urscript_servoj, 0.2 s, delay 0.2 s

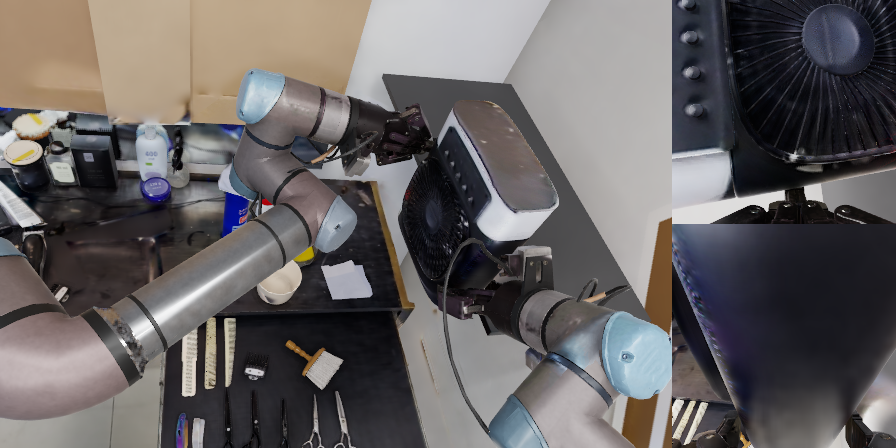R joints 56 -119 103 -101 -55 132, 454 -268 511, 63 27 -73, 39 -92 0, 81. L joints 56 -65 64 -163 -129 -73, 638 -173 617, 27 -94 -20, 5 23 -97, 1. Camera 1 5 1121, 64 -7 -76, 16 -96 22
servoj([0.9808, -2.0844, 1.8056, -1.7686, -0.9582, 2.3074]) # right
rq_move(20) # right
servoj([0.9696, -1.1408, 1.1204, -2.8494, -2.2444, -1.2727]) # left
rq_move(253) # left

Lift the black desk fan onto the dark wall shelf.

servoj([0.9088, -2.0636, 1.7658, -1.7215, -0.9398, 2.2606]) # right
rq_move(137) # right
servoj([0.9367, -1.0667, 0.9959, -2.7988, -2.2426, -1.2733]) # left
rq_move(255) # left
